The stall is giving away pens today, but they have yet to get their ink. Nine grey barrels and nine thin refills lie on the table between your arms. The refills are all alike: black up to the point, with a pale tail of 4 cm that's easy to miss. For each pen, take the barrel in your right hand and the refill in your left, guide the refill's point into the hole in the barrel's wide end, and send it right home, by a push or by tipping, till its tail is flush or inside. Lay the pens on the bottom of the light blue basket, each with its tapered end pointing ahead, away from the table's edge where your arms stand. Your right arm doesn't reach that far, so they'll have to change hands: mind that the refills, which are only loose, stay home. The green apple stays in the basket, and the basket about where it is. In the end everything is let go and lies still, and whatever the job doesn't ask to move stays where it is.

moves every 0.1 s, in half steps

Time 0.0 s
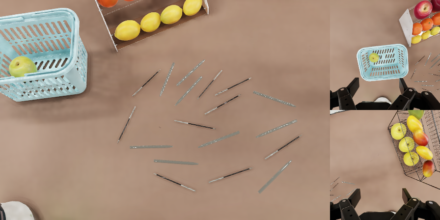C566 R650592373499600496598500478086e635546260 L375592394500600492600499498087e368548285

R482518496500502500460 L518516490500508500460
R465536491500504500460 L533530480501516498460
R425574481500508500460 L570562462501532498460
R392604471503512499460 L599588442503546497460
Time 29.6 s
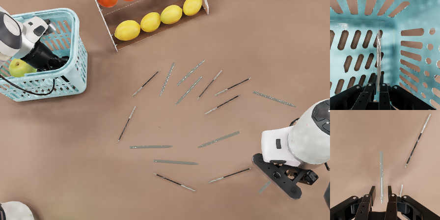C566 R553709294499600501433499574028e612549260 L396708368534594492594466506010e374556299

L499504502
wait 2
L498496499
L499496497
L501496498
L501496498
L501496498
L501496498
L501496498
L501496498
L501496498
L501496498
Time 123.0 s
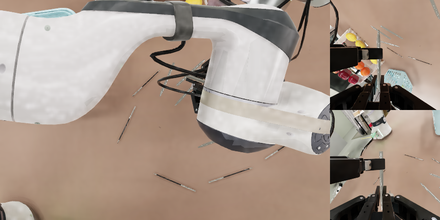C566 R508662334447564445467544583008e597564278 L496652334452565559462546419011e419566281

R500498500 L499500502500500500488
L497498501500500500491
L497498501500500500491
R498498499500498500521 L497498501500500500491
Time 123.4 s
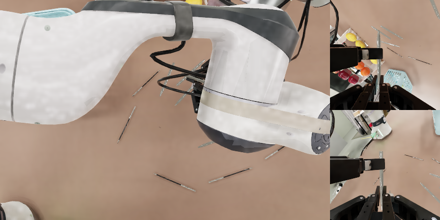C566 R508662334447564445467544583008e597564278 L496652334452565559462546419010e418566281

R498498499500498500521
R522494510500500500519 L478486501
R546494521500502500511 L459472503499498497490
R561500516485522480500 L410462514497484479490
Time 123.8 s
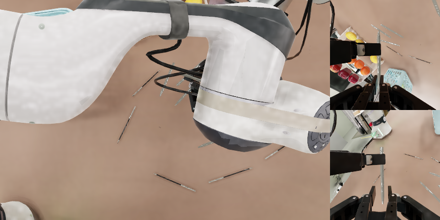C566 R510662335447565445468545583028e598564279 L493651335452565559464546419010e415564280

R565502507470544460500 L367454521494472460490
R549508485458564442500 L335468535491450437490
R533510462451576434500 L315482544489432423490
R521512448449582429500 L308498545488418420490
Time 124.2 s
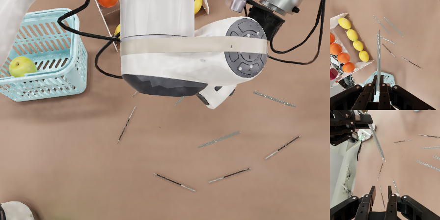C566 R517664336450567446507566575028e599562278 L474648341462583541500545410010e396551275

R516516446451588425500 L307510542486408424490
R516518446452590426500 L312516538485400432490
R518518447452594426500 L320520535484396438490
R519520447454596427500 L325522537485390447490
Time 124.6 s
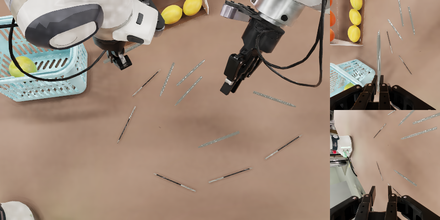C566 R518667331454572449560568542028e600559273 L445651350479596516558526423010e379544262

R523520449456598427500 L331522540486386454490
R521524448460598429500 L334522541485384465490
R519526447464600429500 L337522545484384473490
R515532448469602429500 L348520545483398479490
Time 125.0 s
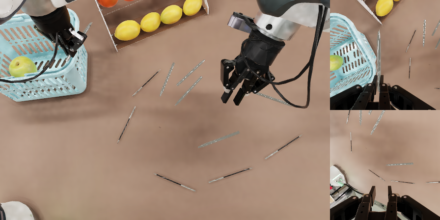C566 R519671326458578454590543492028e600557268 L417654358493600499595506469010e372543258

R511536448473604429500 L357516545482412485490
R502548448484606429500 L371512543486440492490
R496556450490606430500 L383510539489462495490
R485570456506600433500 L406536532490480498490
